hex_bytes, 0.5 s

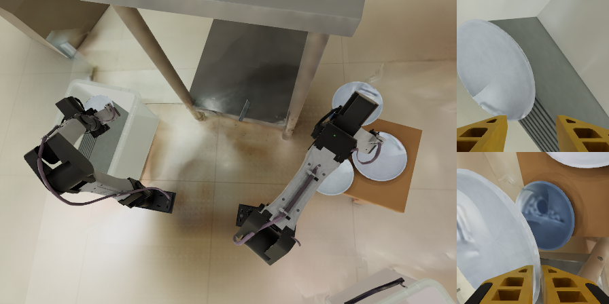R 242 706 251, 38 80 46, -47 60 -65, 4. L -661 883 362, -29 87 39, 47 49 -73, 36. Camera 1126, -13 96 23, 99 14 0

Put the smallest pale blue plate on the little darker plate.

80380B86F81280A815FFF7F27F987E8147F37E89D2
